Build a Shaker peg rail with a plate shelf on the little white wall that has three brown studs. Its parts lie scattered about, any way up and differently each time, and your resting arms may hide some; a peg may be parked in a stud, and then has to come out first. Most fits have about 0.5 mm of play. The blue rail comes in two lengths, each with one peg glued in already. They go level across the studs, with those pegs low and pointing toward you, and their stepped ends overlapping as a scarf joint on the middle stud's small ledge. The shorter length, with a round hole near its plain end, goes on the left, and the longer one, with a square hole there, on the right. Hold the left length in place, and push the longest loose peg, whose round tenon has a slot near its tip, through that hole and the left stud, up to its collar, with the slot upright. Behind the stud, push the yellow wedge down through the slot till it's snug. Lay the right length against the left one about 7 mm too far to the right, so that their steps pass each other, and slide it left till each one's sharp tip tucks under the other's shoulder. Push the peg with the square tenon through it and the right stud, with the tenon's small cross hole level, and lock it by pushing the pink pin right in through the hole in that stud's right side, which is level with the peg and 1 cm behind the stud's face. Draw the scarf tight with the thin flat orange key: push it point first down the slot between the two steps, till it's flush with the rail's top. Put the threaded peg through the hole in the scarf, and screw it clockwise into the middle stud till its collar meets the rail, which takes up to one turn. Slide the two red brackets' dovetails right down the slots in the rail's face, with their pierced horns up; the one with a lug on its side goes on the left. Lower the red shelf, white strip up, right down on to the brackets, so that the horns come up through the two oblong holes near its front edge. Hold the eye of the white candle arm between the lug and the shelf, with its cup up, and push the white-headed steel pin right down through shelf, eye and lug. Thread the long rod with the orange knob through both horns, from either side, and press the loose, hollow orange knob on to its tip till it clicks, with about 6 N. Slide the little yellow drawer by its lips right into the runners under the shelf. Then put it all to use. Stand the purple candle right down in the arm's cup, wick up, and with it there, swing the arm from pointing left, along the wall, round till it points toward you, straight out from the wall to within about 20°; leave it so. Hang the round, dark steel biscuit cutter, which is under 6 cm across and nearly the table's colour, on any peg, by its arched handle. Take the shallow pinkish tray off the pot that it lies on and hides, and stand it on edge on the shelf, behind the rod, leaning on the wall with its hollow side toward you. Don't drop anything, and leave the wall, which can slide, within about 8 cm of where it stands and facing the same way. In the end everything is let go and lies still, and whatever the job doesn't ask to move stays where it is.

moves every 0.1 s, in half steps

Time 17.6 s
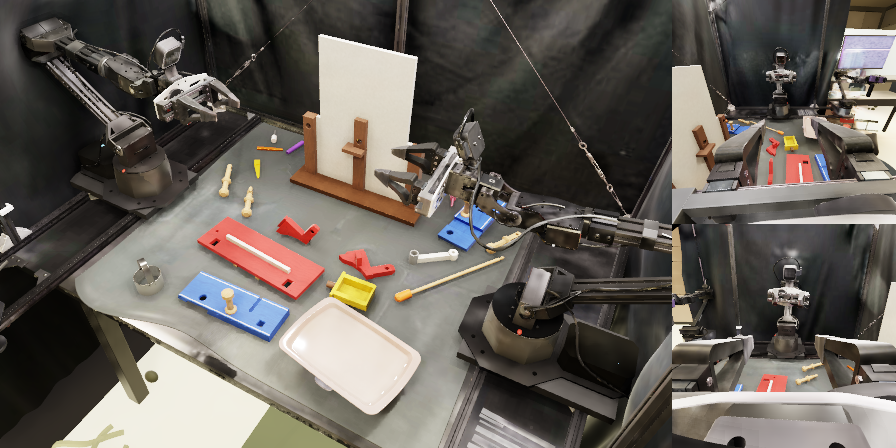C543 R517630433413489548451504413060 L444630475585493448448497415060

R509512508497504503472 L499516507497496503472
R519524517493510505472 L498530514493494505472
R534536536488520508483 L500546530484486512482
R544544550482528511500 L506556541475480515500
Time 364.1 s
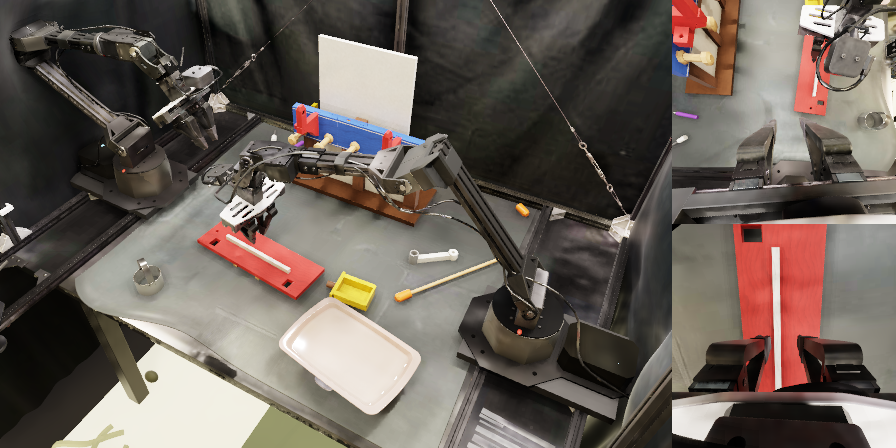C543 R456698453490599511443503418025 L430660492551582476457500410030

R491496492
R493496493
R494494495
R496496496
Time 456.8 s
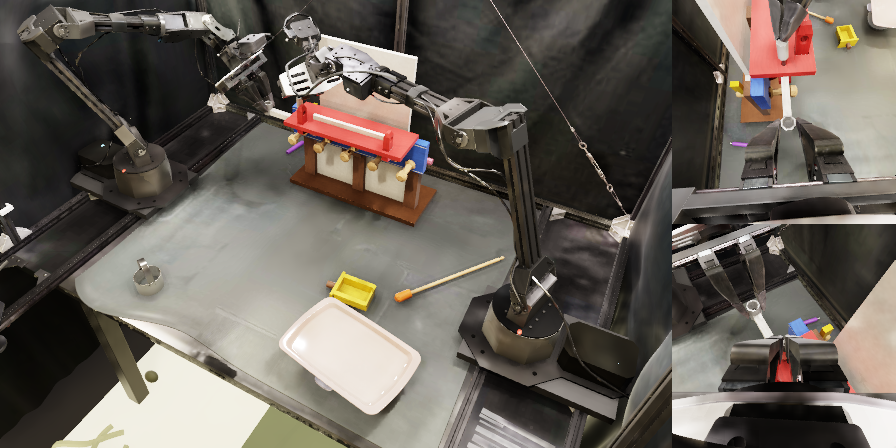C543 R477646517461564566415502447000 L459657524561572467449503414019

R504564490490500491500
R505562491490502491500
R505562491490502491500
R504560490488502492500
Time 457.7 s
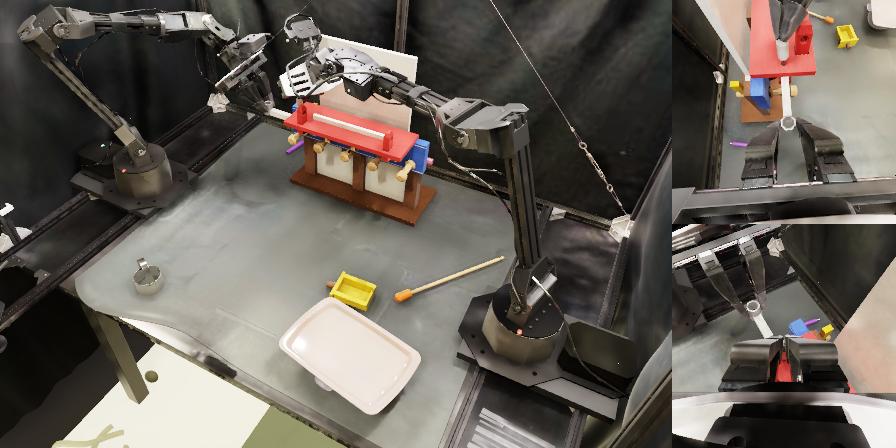C543 R477646517460563567415502447000 L459657524561572467449503414019

R505546486487502491500
R510532482488502489500
R512516478490500491500
R509492478494500495500
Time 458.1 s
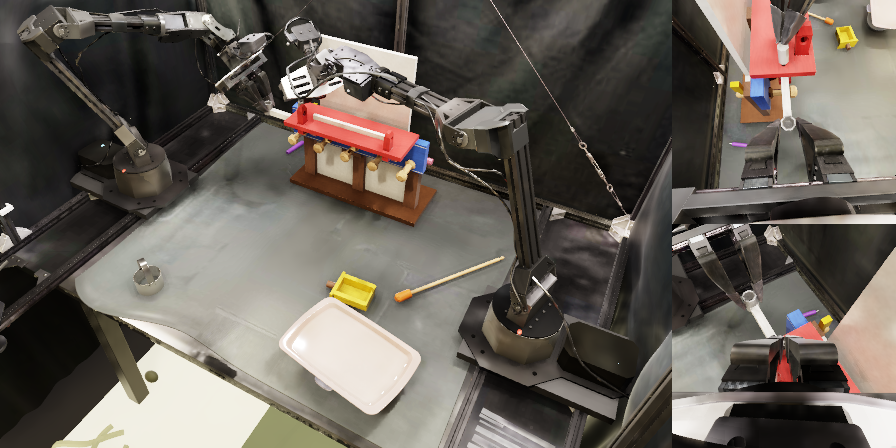C543 R479649515463567565415503448000 L459657524561572467449503414019

R506492481494500497500
R502490486
R498492490
R498492490
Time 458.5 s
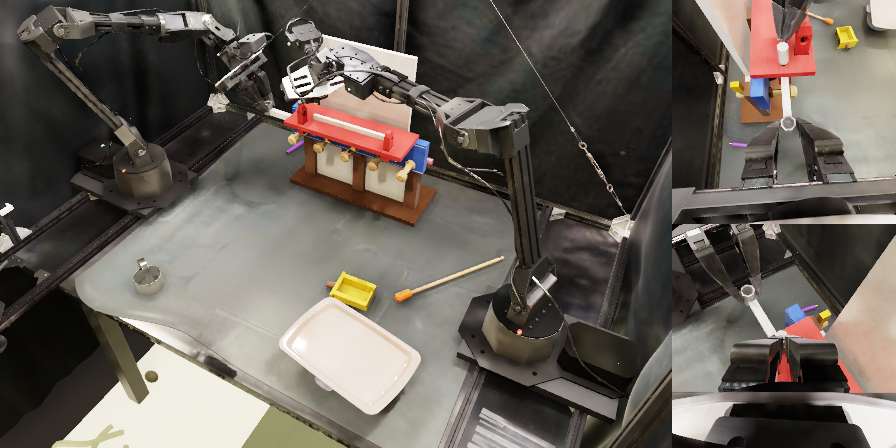C543 R480649514464569563414503448000 L459657524561572467449503414019

R498492490
R498492490
R497492492
R495494493
R495496493
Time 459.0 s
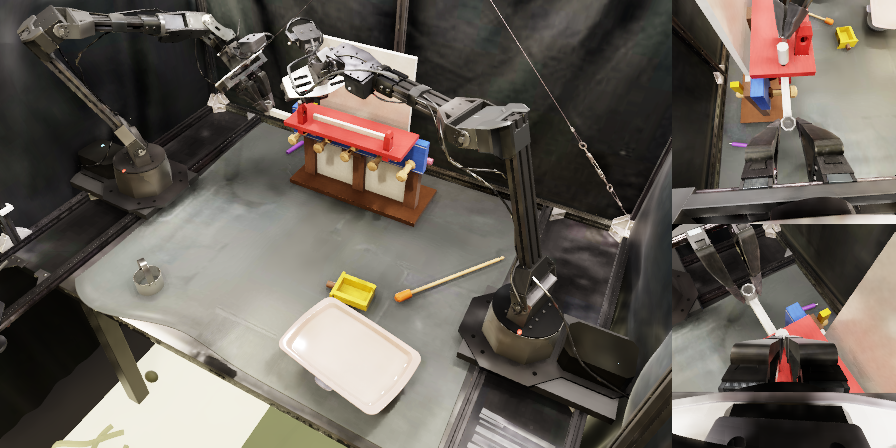C543 R480648514464569563414503448000 L459657524561572467449503414019

R496494496
R499496499
hold
R503500503
R503500503
R503498503
R503500503
R503500503
R503500503
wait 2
L500500500500500500514
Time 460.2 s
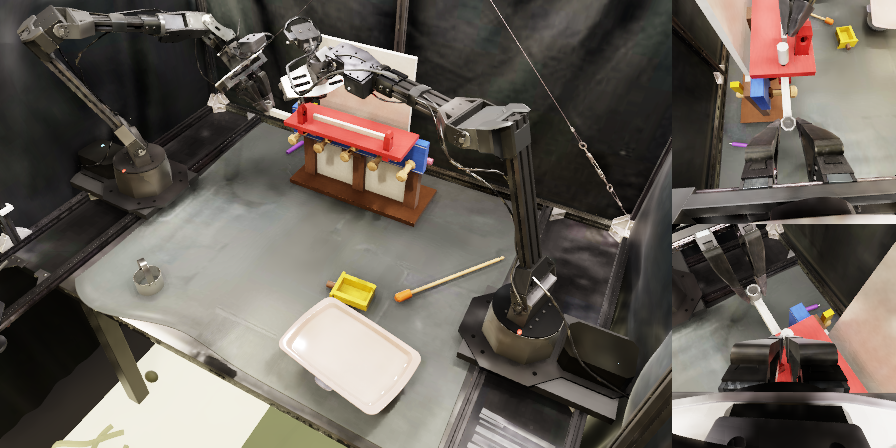C543 R479648513463569563415502448000 L459657524561572467449503414019

L500500500500500500512
L500502500499500501510
hold
L494498503
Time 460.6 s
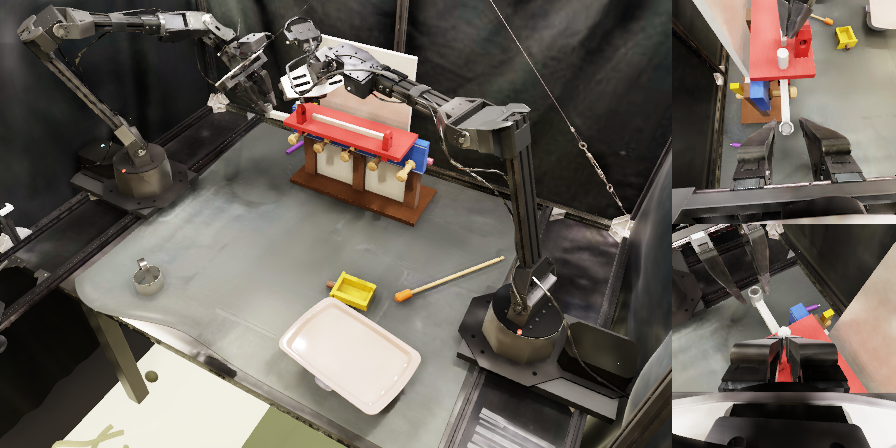C543 R479648513463569563415502448000 L459657524561572467449503414029

L490494508
L489492509
L486488512
L484484515
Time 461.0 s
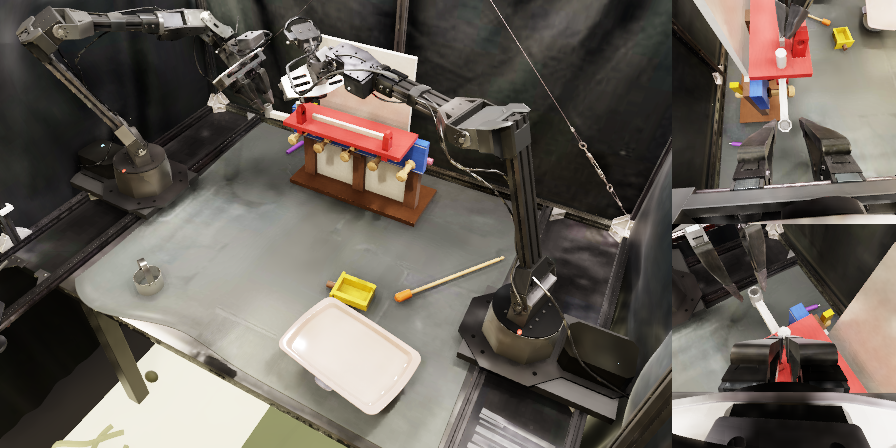C543 R479648513464569563415502448000 L458655524560572466448502414029

L480478517
L477478517
L477476517
L485486511
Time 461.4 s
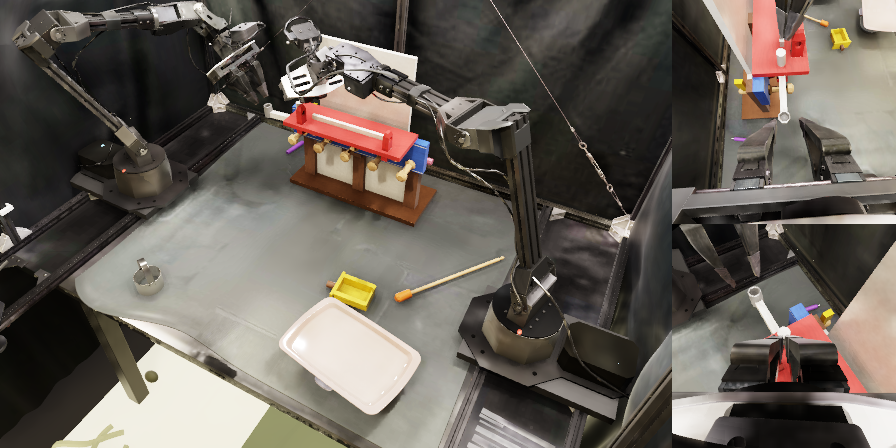C543 R479648513464569563415502448000 L454652526560572466448502414029

L492494509
L496500507
L497500506
L497500506
L497502506
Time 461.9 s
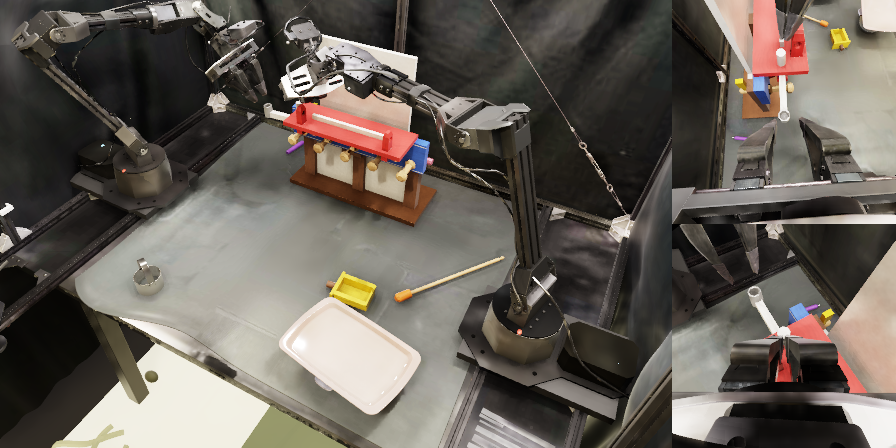C543 R479648513464569563415502448000 L454651526560572466449502414029

L497500506
hold
hold
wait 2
R500492506
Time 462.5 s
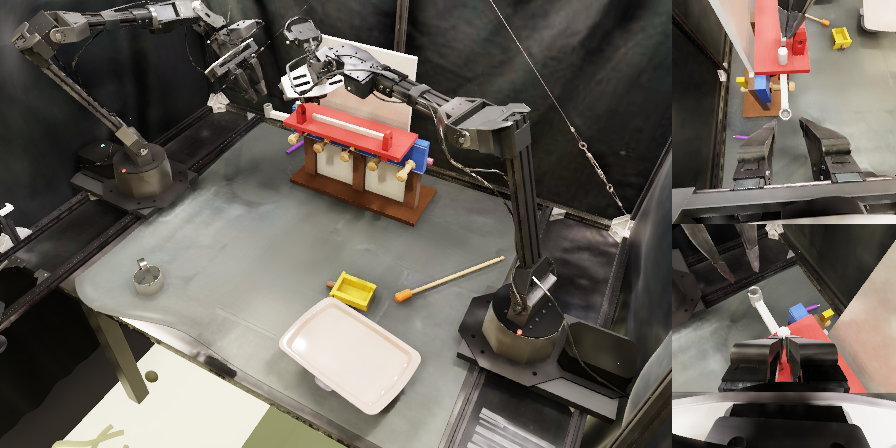C543 R479648513464569563415502448000 L454651527560572466449502414029

R499482510
R496480513
R491488513
R488502513
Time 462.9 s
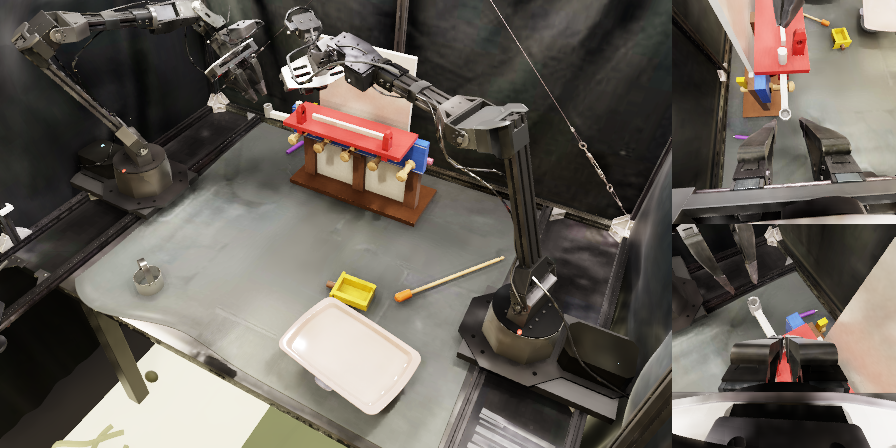C543 R479643515463568563415502448000 L454651527560572466449502414029

R488512513
R491516510
R492514506
R496512504
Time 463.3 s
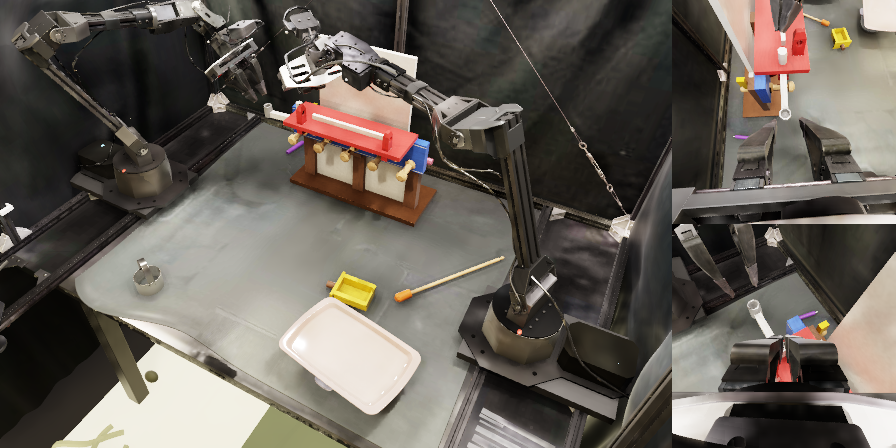C543 R479644516463568563415502448000 L454651527560572466449502414029

R494512503
R494512503
R496512502
R496508502
R497502500
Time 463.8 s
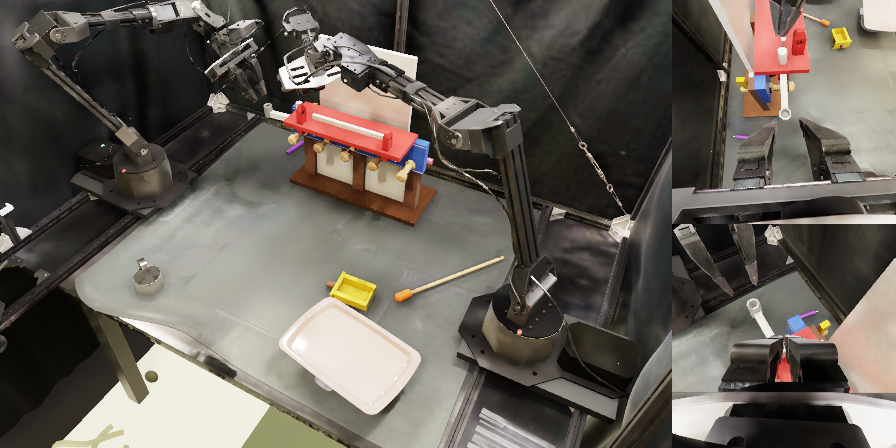C543 R478645516464569563415502448000 L454651527560572466449502414029

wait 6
R499504499
R499506499
R497510497
R497512497
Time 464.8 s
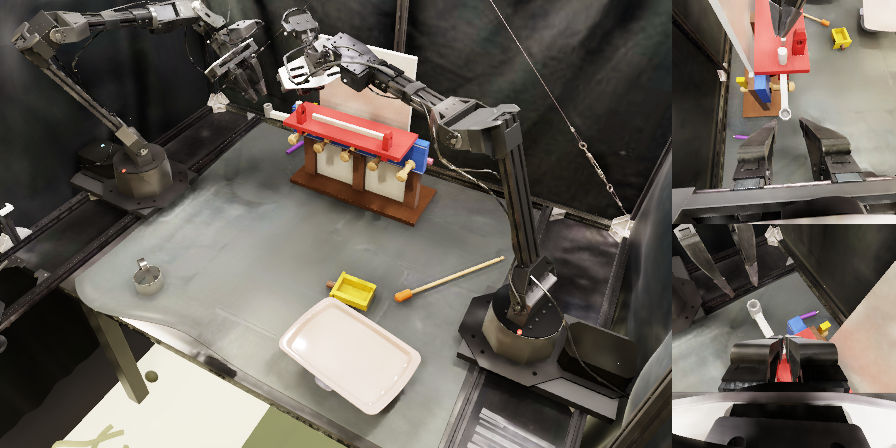C543 R478645516463568563415503448000 L454651527560572466449502414029

R499514499
R498516496
R498514496
R498516496
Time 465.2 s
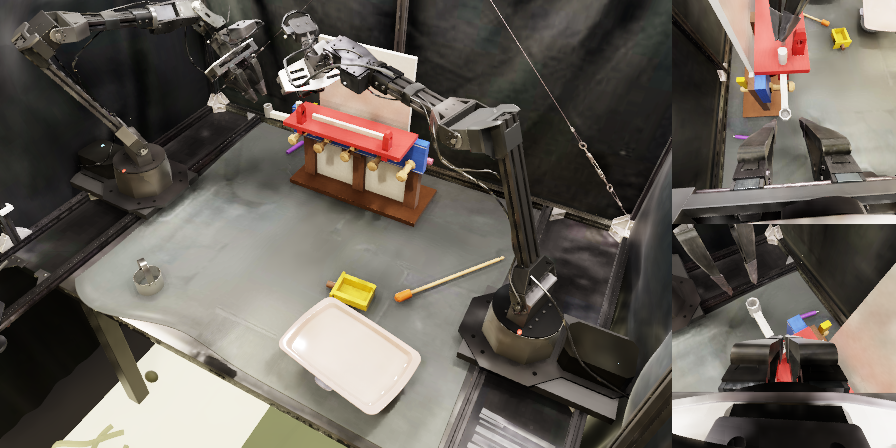C543 R478646516464568563415503448000 L454651527560572466449502414029

R500514494
R501514496
R501514496
R501510496
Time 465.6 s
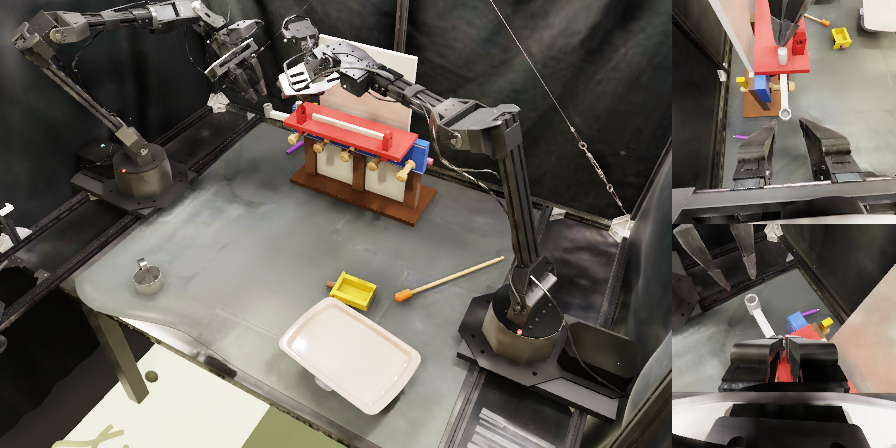C543 R478648516464569563415503448000 L454651527560572466449502414029

R500508494
R500508494
R500508494
R500508494
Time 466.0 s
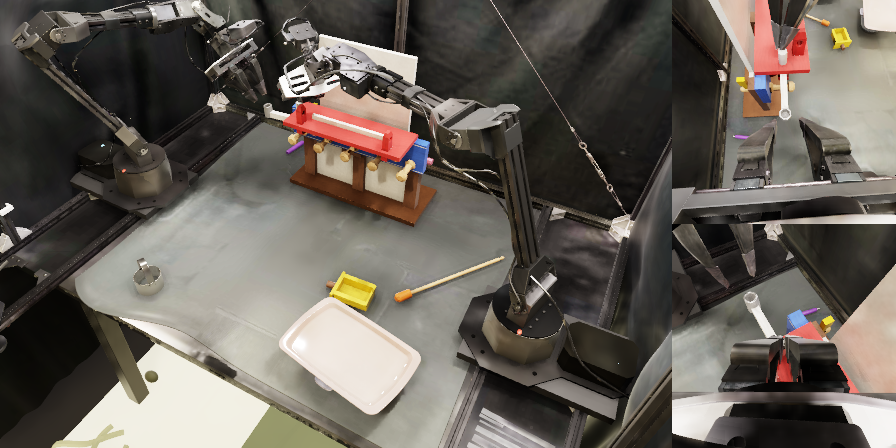C543 R478650516464569563415503448000 L454651527560572466449502414029

R501508493
R500506494
R501506493
R500508492
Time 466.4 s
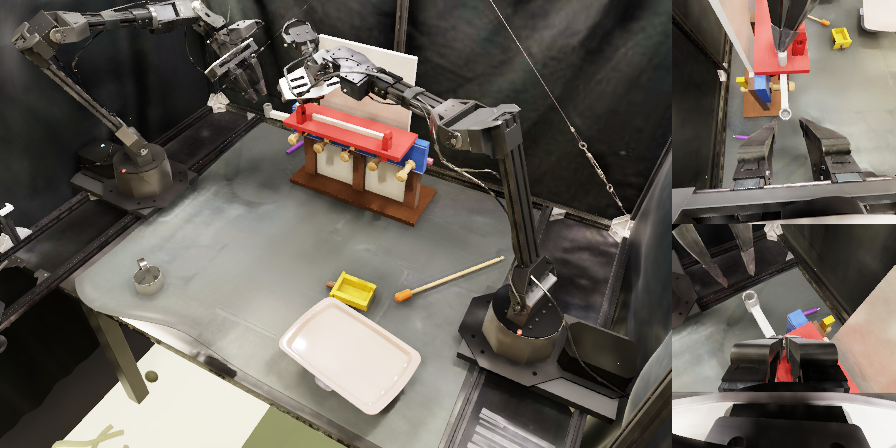C543 R478650517464568563415503448000 L454651527560572466449502414029

R501512493
R502512491
R502514491
R502520491
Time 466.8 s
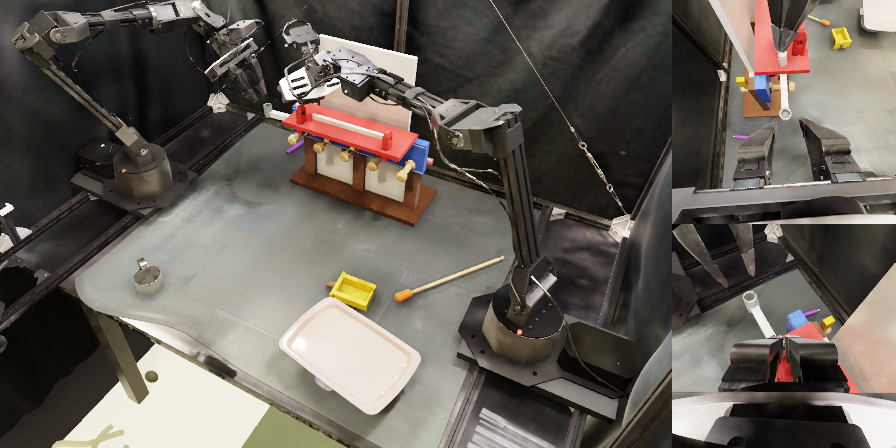C543 R478650517463567564415503448000 L454651527560572466449502414029

R502520491
R502522491
R502526491
R502528491
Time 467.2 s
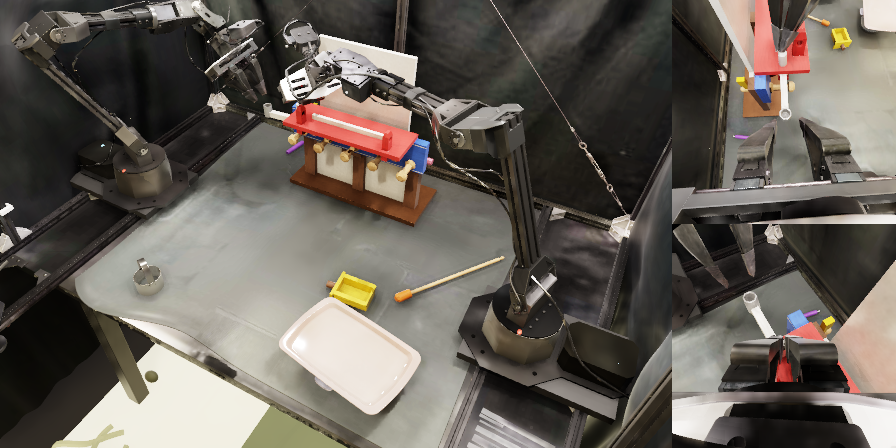C543 R478650517463567564415503448000 L454651527560572466449502414029

R502530491
R502532491496502496500
R502534491496502496500
R502538491493502496500
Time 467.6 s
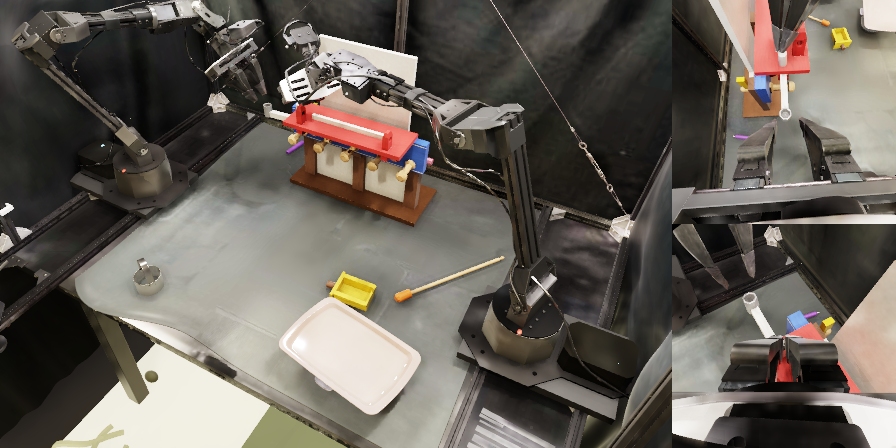C543 R478650517463566565415503448000 L454651527560572466449502414029

R502540491493500496500
R502542491493500496500
R502544491493500496500
R502546491493500496500
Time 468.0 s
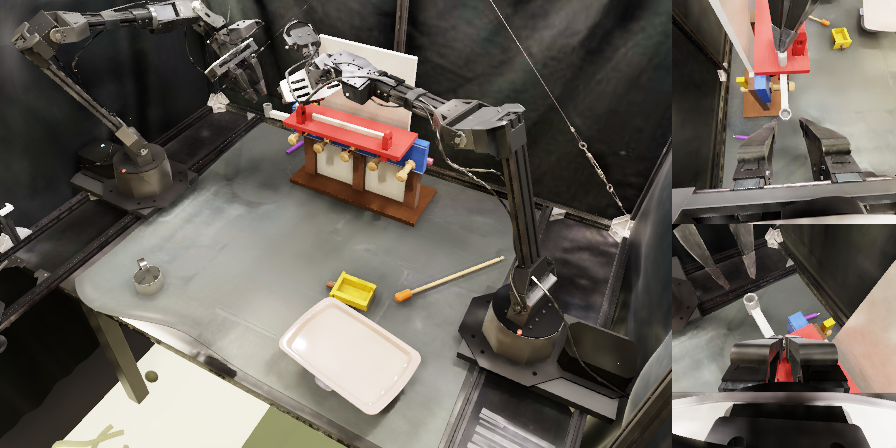C543 R478650517462565566415503448000 L454651527560572466449502414029

R502548491491502495500
R504552490491502495500
R504552490490502493500
R504552490490500493500
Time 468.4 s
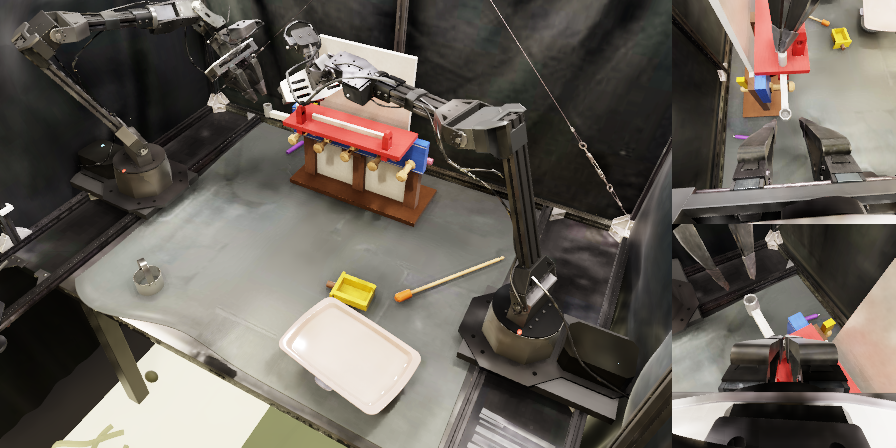C543 R478650517462564566415503448000 L454651527560572466449502414029

R504552490491500492500
R502552489490500493500
R504552490491500492500
R504550490491500492500
R502552489490500493500
R504550490490502493500
R502552489490500493500
R504552490490500493500
R508536485490502493500
R509522478488502492500
R511508475491500492500
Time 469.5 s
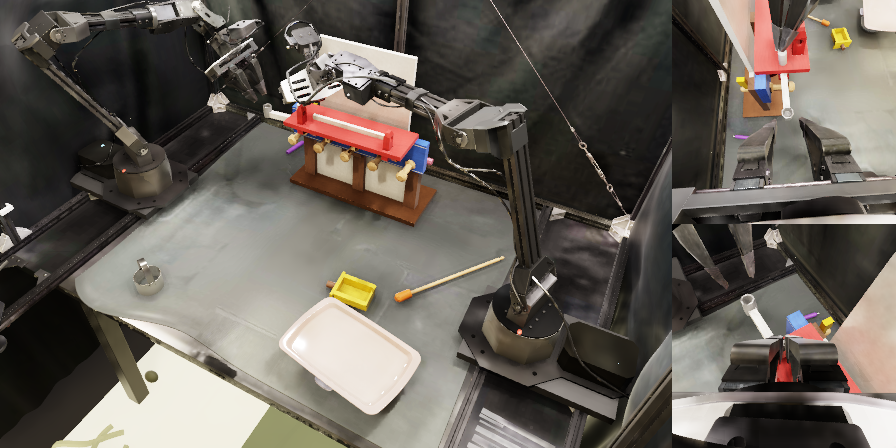C543 R478650516462565566414503448000 L454651527560572466449502414029

R511496475491500495500
R507496477493500496500
R505502480494500495500
R501504484
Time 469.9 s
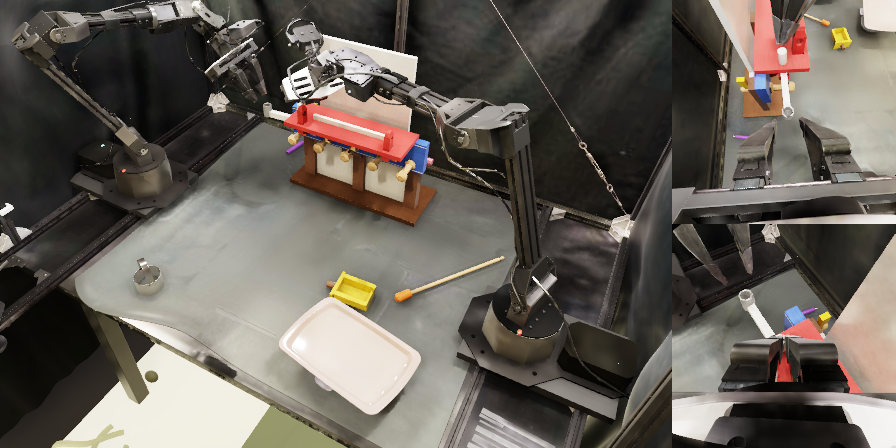C543 R480649515464567565414503449000 L454651527560572466449502414029

R499506486
R498506485
R496506486
R496506486
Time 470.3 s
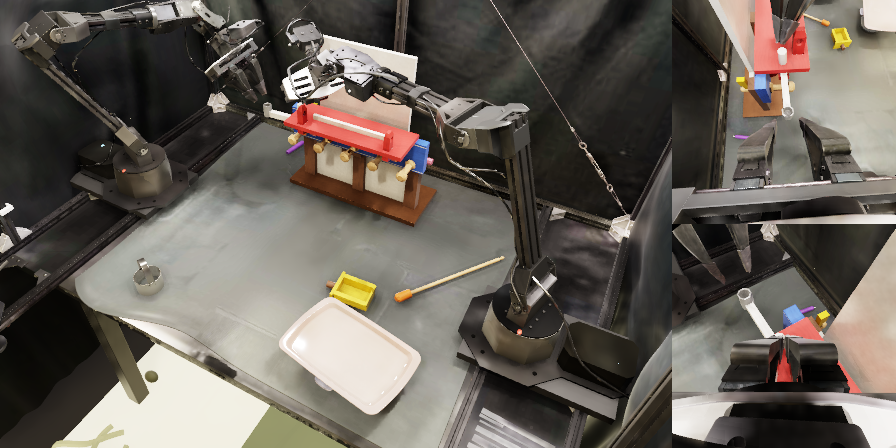C543 R480649515465568565414503449000 L454651527560572466449502414029

R495506485
R495506485
R498504482497498500537 L492498485500500503500
R499500480496498502537 L481496467500502508500
R496498475496498502527 L461496435502502515500
R485496465494496503509 L446504408504502522500
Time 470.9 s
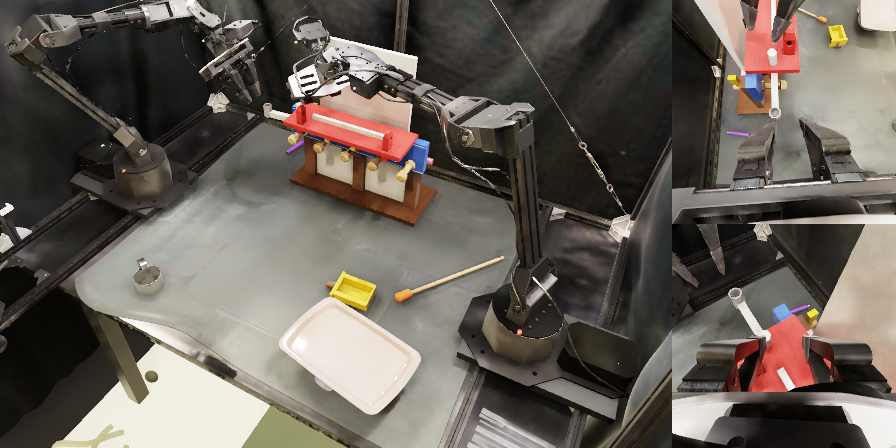C543 R484649516466568565413503451035 L450650521557576468451500413029

R484496461494496503500 L430524389506498527500
R484494461494496503500 L420542382510494528500
R485492460496496504500 L427544396509492517500
R487492461496498504500 L436536416511494502500
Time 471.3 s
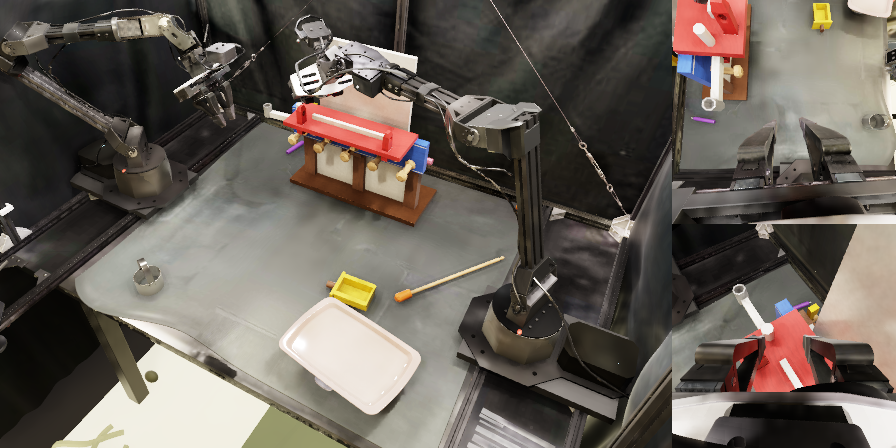C543 R485647513465569564413501451036 L437654501548583473457496410029

R487490464496498504500 L452532440508496494500
R490490467 L462532452507498493500
R493492469496498504500 L473534467504500496500
R497488473 L479534478504504498500
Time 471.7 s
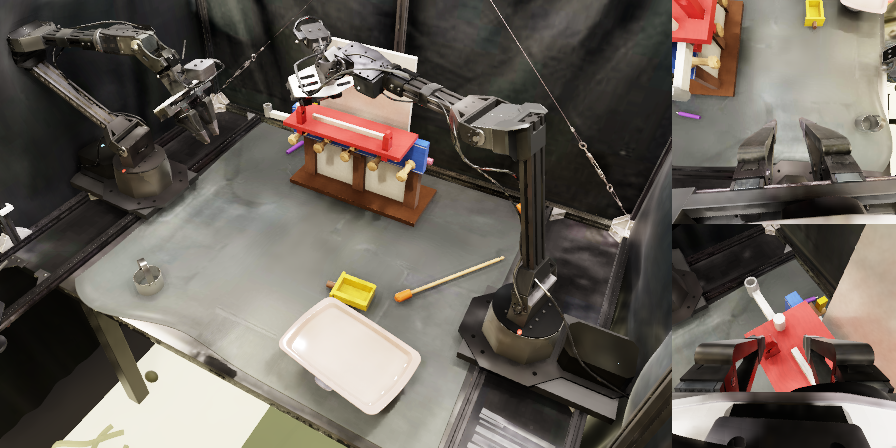C543 R483647508464570562413499450036 L430658493552582475458498409029

R508486483497504506500 L490526493
R513482485497506506500 L497516500
R515478484497506506500 L501512501
R517478481497504506500 L501510501
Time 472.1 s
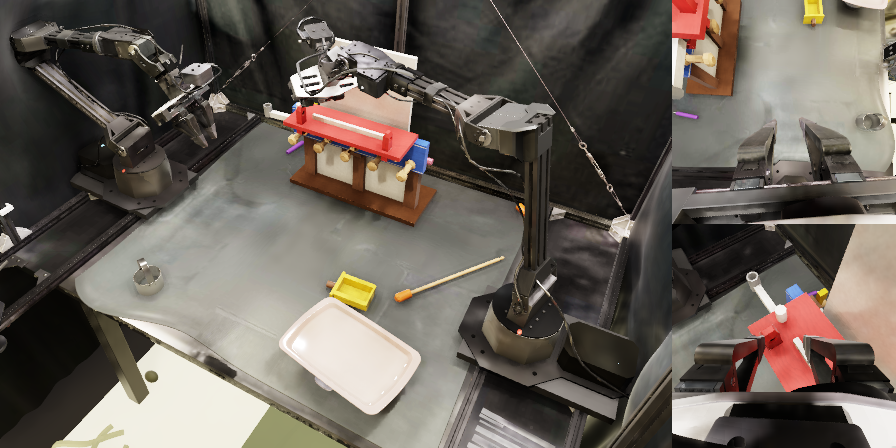C543 R485645505464571561412496452036 L430659492552582475458499409029

R525476472495506509500 L501510501
R532474462492508512500 L501510501
R547470448488514513500 L500508500
R559468437484516515500 L499506499
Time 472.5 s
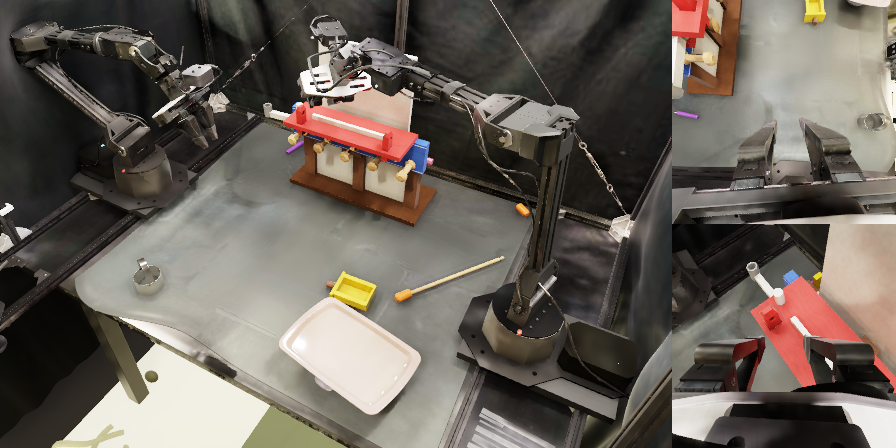C543 R491642497463572558410488457036 L430660492552582476458500409029

R571474424478520518500
R576482418477522520500
R586502413470528521500
R592518410464532522500
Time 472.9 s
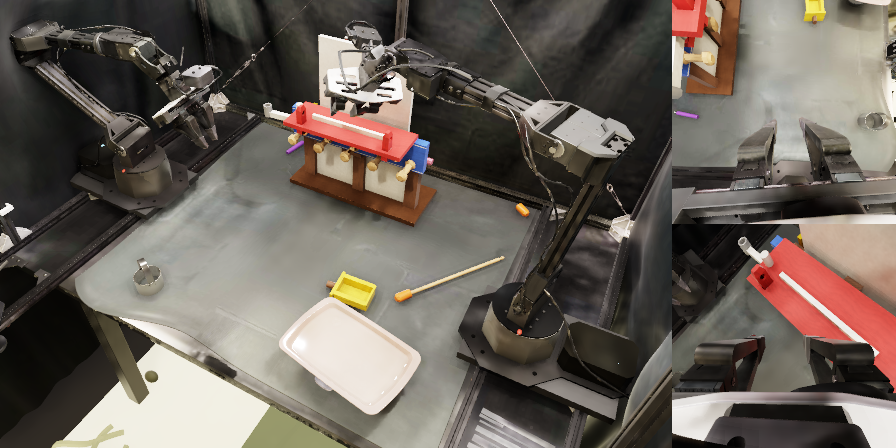C543 R503640481461576551408471472036 L430660492552582476458500409029

R586540416460534520500
R580552424459536519500
R567572429454536518500
R562584432451538515500
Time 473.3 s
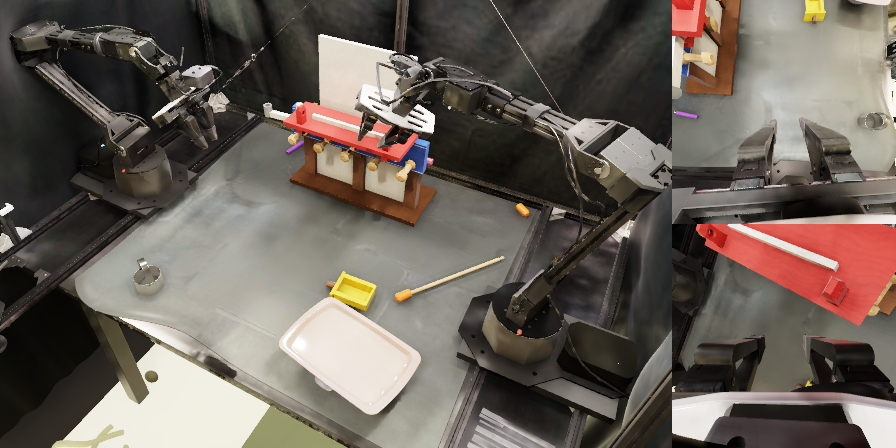C543 R515648466460583539410456500036 L430660492552582476458500409029

R553592429447538514500
R547594424444538514500
R542592417443536516500
R538588413443536516500
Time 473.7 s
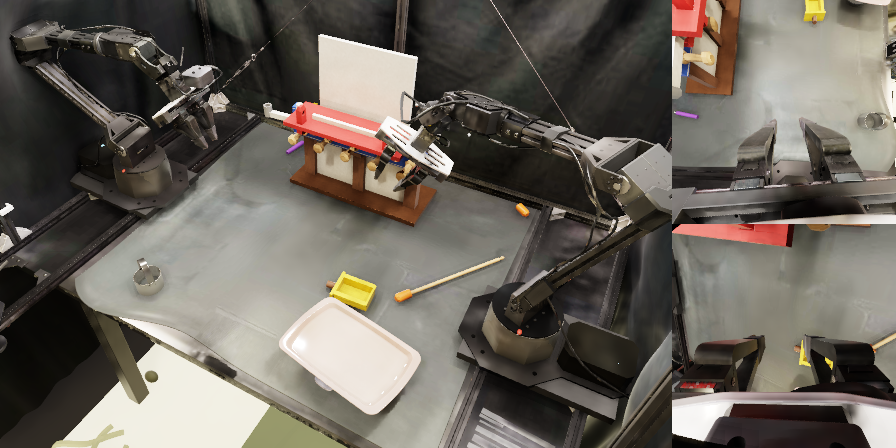C543 R523663451457588519418453533036 L430660492552582476458500409029

R534584409443536516500
R533582406441536514500
R534584412441536512500
R537588420441538509500
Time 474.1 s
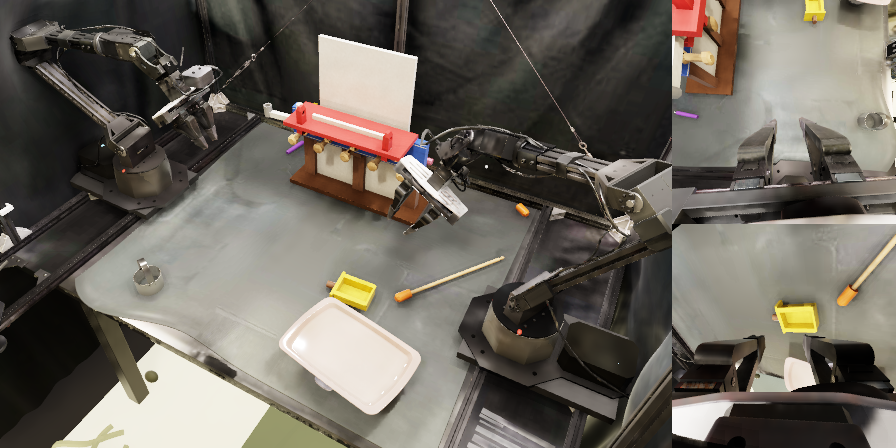C543 R528675434451587499431462562036 L430660492552582476458500409029

R541594443445540501500
R546600461447540493500
R547596481454536488500
R548592492461532484500
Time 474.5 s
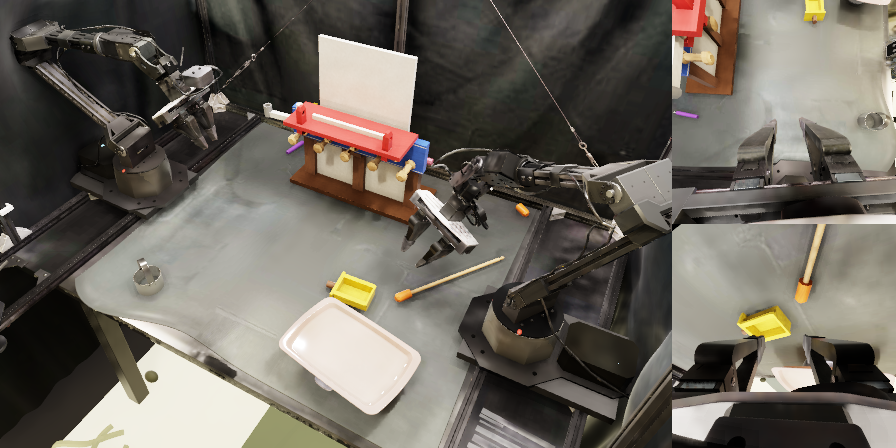C543 R535690428452586486446484582036 L430660492552582476458500409029

R537580495470524486500
R528572493477516487500
R512560489484510491500
R502554486487506494500
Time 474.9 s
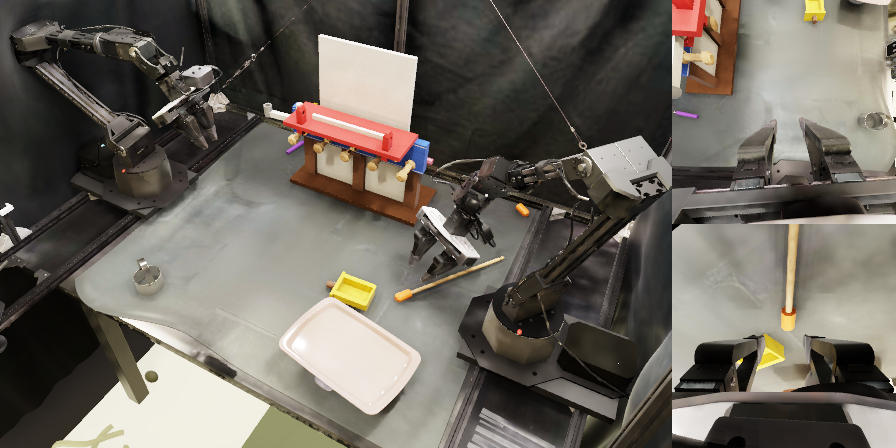C543 R538700428455587481453495588036 L430660492552582476458500409029

R501536487490502496500
R502524489493500496500
R505516488494500497500
R505514488494502497500
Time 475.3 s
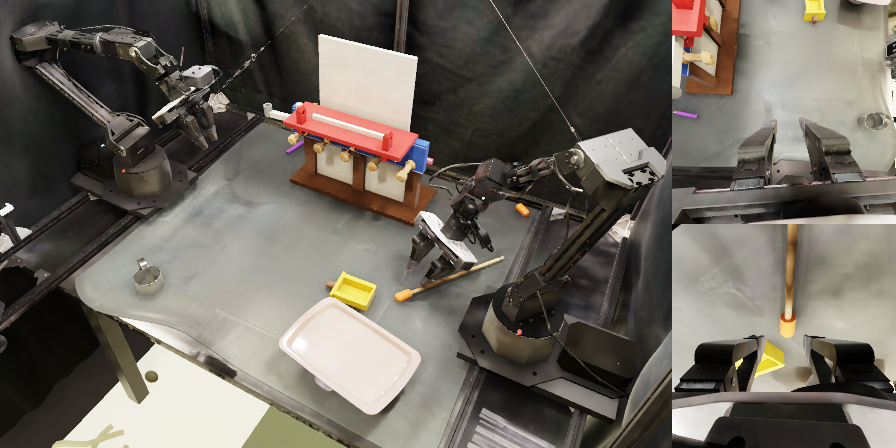C543 R538702427456587480453496588036 L430660492552582476458500409029

R504512490494502497500
R504510490494502497500
R504508493
R504506496
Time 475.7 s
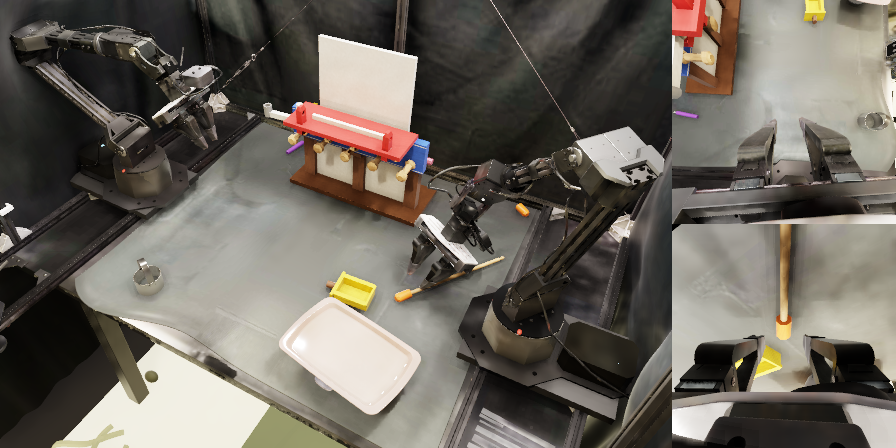C543 R538703426456587478453498588036 L430660492552582476458500409029

R503504497
hold
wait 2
R499506499
R496510499
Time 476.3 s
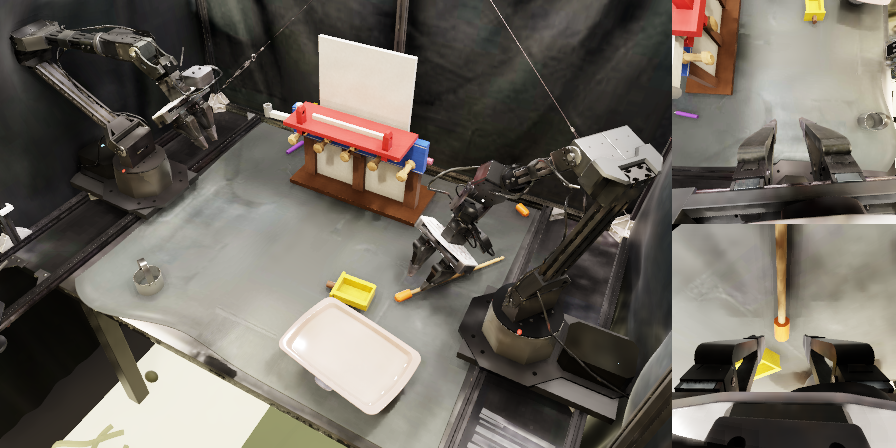C543 R538704426456587478454499589036 L430660492552582476458500409029

R496512499
R493514496
R493516496
R493514496
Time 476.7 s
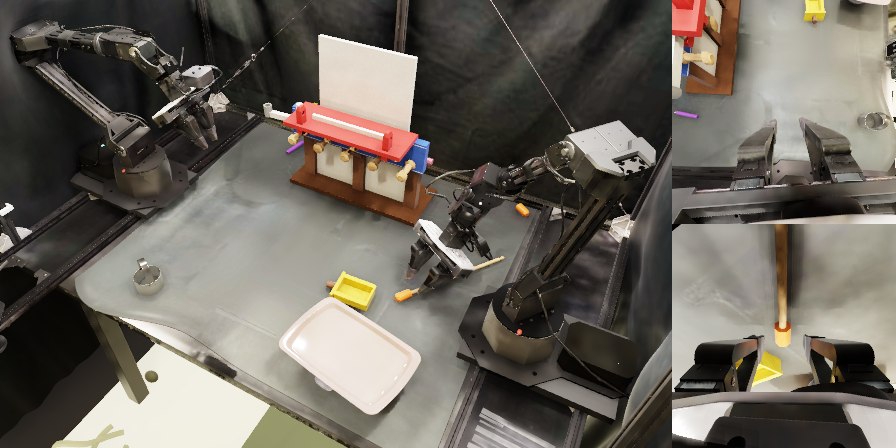C543 R537707426456587478454499589036 L430660492552582476458500409029

R494514495
R493514496
R496510496
R496512496
